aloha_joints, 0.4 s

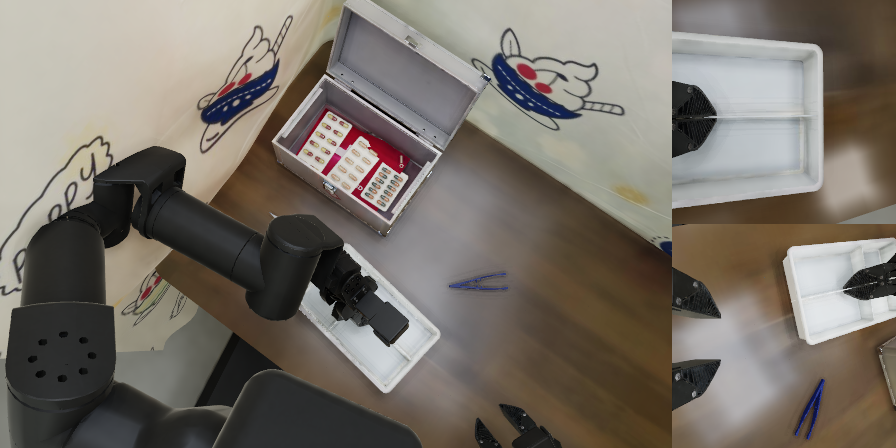R joints 26 -126 46 -143 -51 -13 -16, 194 -258 113, 29 44 -85, 85 -52 2, 39. L joints -52 39 -88 -132 8 68 -44, 242 0 41, -11 -35 -93, -96 27 1, 2. Camera 174 24 1085, 18 10 -98, 48 -88 0
[-0.906, 0.677, -1.542, -2.305, 0.139, 1.179, -0.762, 0.02, 0.448, -2.191, 0.806, -2.500, -0.889, -0.234, -0.280, 0.36]

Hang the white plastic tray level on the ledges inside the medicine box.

[-1.012, 0.788, -1.416, -2.517, 0.226, 1.292, -0.878, 0.00, 0.448, -2.191, 0.806, -2.500, -0.889, -0.234, -0.280, 0.37]
